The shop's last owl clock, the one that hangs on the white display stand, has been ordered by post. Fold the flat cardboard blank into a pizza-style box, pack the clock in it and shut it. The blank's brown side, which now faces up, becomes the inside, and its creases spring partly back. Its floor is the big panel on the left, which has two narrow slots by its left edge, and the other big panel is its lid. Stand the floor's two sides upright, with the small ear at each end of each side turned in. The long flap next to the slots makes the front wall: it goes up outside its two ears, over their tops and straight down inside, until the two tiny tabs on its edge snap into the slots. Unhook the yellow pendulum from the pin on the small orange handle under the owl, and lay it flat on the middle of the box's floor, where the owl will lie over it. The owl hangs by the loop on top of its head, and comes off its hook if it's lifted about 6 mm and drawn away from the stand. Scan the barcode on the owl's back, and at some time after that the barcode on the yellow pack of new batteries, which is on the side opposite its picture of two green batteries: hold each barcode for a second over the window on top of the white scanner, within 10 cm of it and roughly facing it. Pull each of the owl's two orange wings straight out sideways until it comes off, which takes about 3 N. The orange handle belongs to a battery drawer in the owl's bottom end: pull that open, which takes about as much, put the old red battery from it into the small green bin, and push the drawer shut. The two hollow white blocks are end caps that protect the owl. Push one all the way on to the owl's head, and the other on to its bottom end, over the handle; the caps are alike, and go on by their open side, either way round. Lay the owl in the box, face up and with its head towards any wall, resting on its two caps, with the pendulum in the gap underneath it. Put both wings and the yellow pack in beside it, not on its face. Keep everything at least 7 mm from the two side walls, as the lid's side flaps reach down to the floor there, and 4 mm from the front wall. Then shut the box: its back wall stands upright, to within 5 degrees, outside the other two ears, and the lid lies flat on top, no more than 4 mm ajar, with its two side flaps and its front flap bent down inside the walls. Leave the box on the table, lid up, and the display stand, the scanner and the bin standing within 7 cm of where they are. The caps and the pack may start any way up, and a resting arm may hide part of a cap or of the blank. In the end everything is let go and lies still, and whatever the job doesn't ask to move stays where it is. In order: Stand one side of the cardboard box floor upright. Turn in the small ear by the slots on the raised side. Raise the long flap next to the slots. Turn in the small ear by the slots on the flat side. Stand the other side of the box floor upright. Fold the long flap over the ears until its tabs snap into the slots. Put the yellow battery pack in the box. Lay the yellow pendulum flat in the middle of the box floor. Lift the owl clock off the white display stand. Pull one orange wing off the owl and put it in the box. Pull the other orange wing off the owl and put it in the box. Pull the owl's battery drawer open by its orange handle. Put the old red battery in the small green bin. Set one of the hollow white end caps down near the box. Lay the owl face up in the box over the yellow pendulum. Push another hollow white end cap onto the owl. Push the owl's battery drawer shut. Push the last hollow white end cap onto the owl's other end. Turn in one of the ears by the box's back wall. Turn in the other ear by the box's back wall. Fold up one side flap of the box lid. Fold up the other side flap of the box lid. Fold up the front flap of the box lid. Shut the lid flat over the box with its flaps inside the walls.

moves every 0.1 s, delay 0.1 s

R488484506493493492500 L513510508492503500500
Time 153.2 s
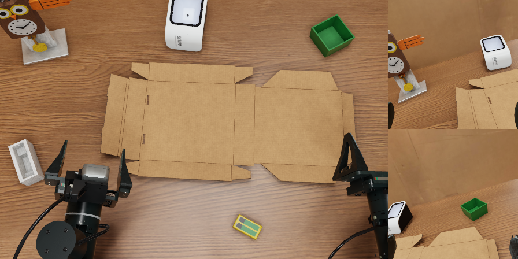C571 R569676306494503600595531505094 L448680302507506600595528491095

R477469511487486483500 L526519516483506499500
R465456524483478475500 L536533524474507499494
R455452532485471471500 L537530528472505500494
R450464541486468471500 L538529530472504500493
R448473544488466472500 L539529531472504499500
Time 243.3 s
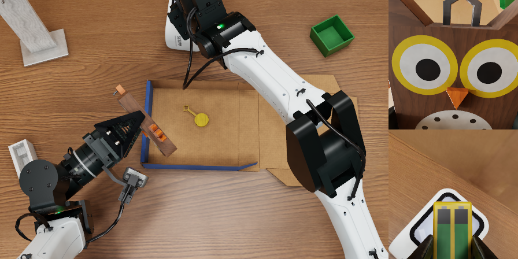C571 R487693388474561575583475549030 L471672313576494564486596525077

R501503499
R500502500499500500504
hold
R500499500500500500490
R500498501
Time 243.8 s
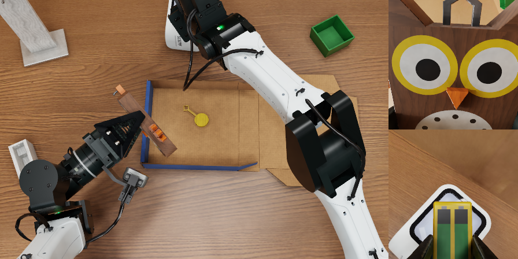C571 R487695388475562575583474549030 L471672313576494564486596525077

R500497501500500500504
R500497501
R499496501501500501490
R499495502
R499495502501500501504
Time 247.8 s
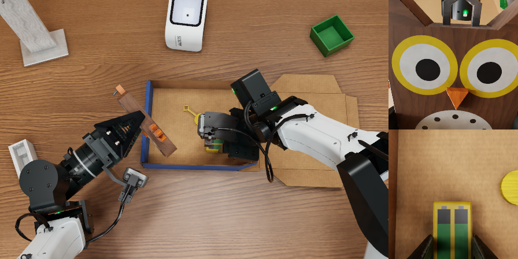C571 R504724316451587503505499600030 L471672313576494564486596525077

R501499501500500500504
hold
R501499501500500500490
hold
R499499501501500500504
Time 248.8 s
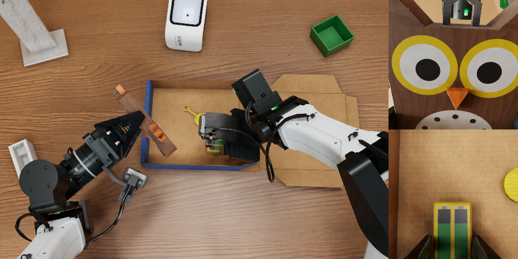C571 R505724315451587502505500600042 L471672313576494564486596525077

hold
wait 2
R499482504502501501500
R497465508503501502500
R497453508503501502500
R495446511505501503500
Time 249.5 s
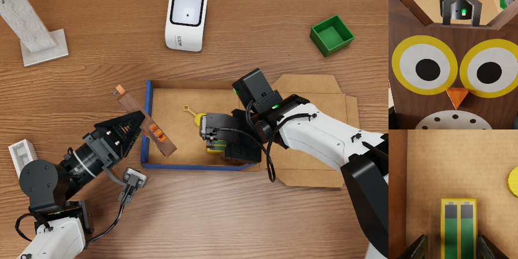C571 R505719315452588501505501600041 L471672313576494564486596525077

R504450507498508504500
R514455503490514504500
R525456501480526506500
R529453500474534508500
R529448497470539510500 L516496503501506501490
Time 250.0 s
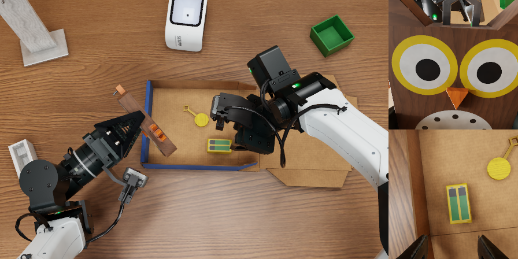C571 R514704314452587495526520595041 L471672313576494564486596525077

R527444496469541512500 L531492505502512501490
R521441494469541513500 L548490505502518501490
R518440492469541513500 L554491506502520501490
R510440491467541513500 L557494505501521500490
R506442492466540512500 L557496505501521500490
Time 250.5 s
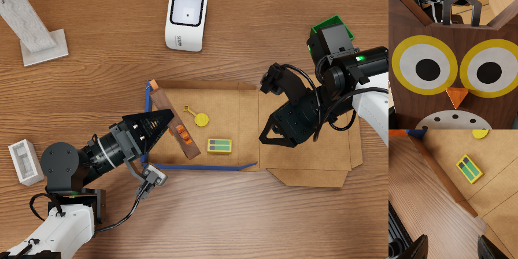C571 R527685309439579488564557551041 L488670313589494545493596527077

R500444493465540512500 L549496504501518500490
R496446493464540512500 L541496503501516500490
R490447493462540511506 L525496503501510500490
R487447493460540511506 L514498502501506500490
R483449493458538511507 L508498500501504500490
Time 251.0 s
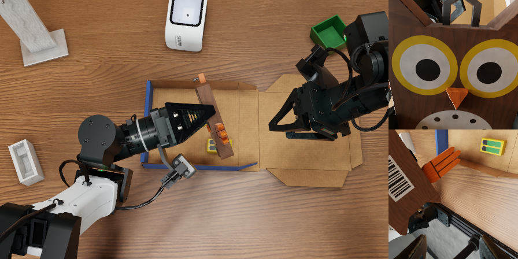C571 R527668306426566489567573486046 L501669314595494530497596528077

R482450491455537511500 L507498500501504500490
R481450488452534511505 L507498500500504500490
R481449486449532511500 L507498500500504500490
R476456484453526510500 L505499500
R472464483457521509500 L503500500
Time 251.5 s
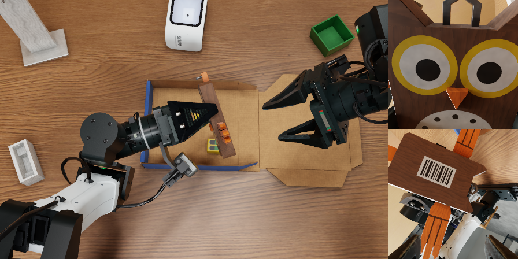C571 R521653304415552491540553425053 L502669314596494528498596528077

R468479484470513506500
R467494486478508504500
R478502487483504502500
R489503489485503500500
R496500492491502500500
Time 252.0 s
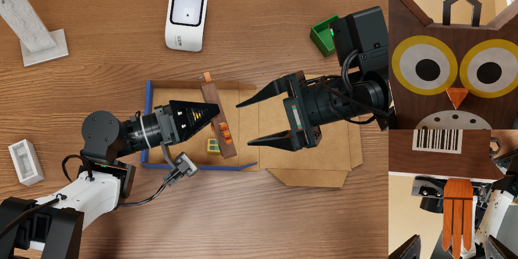C571 R511649301411545490528536411053 L503669314596494527498596528077

R497498493496501500500
R497498493
R497497493
R498498495
R499500498
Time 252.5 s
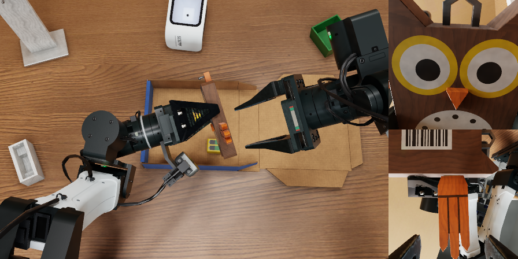C571 R511649300411545490527533409053 L503669314596494527498596528077

hold
hold
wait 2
R495502500500499501500
R491503500499498501500
R490505499
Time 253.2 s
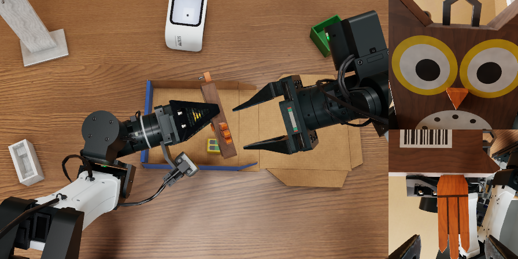C571 R509649300411544489528534410053 L503669314596494527498596528077

R492504500
R493505500497499500500
R493504500
R492505501
R491505501497499499500
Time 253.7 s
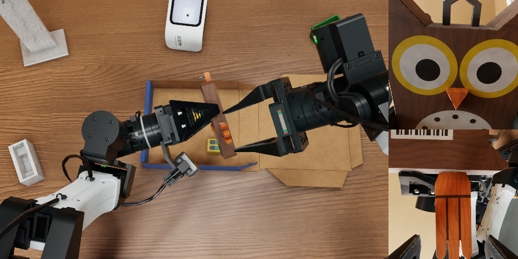C571 R506649299411543488529535411053 L503669314596494527498596528077

R494506501497500499500
R496505503
R498506504
R499506503
R499506503
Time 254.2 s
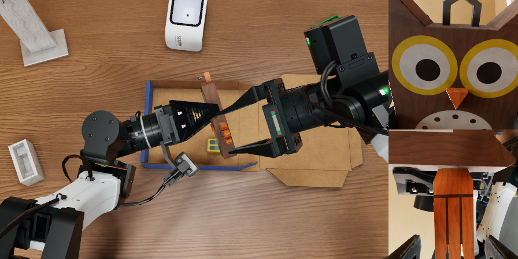C571 R504649298411543487530534411053 L503669314596494527498596528077

R500506503
R500505503
R500505503
R500504503
R500503502
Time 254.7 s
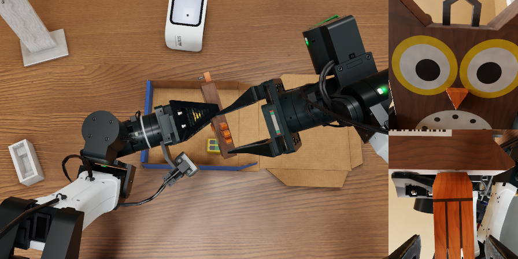C571 R504650299411543486530532410053 L503669314596494527498596528077

R500501501
hold
hold
R500500500500500500469
R500500500500500500469
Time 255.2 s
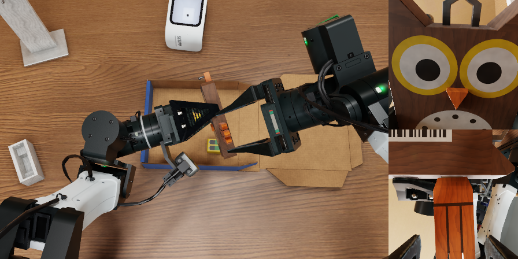C571 R504651299411544486530532410037 L503669314596494527498596528077

R500500500500500500485
R500500500500500500493
R500500500500500500493
R500500500500500500493
R499495498500499502490 L500502501500499501490
R498491496501498504490 L499504502499499501490
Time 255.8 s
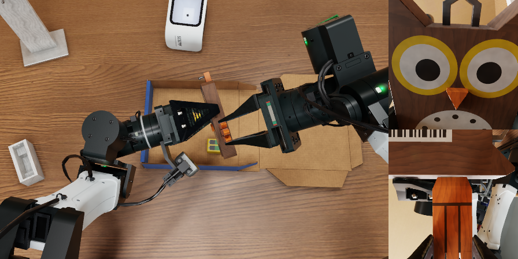C571 R504651299411544486530532410029 L503669314596494527498596527077

R498486493501497505490 L499506502499498501490
R497481491501495507490 L498508503
R497481491501495507490 L498508503
R497477490502495509490 L497509503499497501490
R496474489502495510490 L497508504500496501490
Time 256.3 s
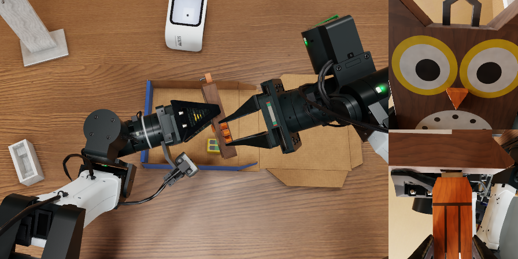C571 R504650299411543486530531410029 L503671315596495526498597525077

R497475489502495509490 L496507503500496501490
R497474489502495509490 L496508504500496501490
R497472489503495509490 L496509504500496501490
R498472489502496507490 L497510505501497501490
R499472490502497504490 L497511505501498500490
